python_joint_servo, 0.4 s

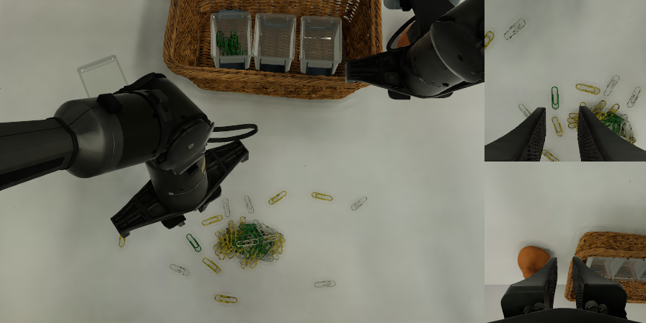R joints 23 96 -60 -16 38 33, 362 -196 148, 36 -1 -93, 1 100 0, 16. L joints -45 108 -62 3 49 -82, 234 68 79, 1 1 -100, 54 -84 -1, 23. Camera -8 -1 724, 43 0 -91, -2 -100 -1
right.servo_j([0.403, 1.679, -1.048, -0.279, 0.670, 0.576])
right.gripper.move(0.016)
left.servo_j([-0.794, 1.883, -1.090, 0.046, 0.849, -1.438])
left.gripper.move(0.023)

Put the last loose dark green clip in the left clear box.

left.servo_j([-0.815, 1.901, -1.025, 0.023, 0.772, -1.480])
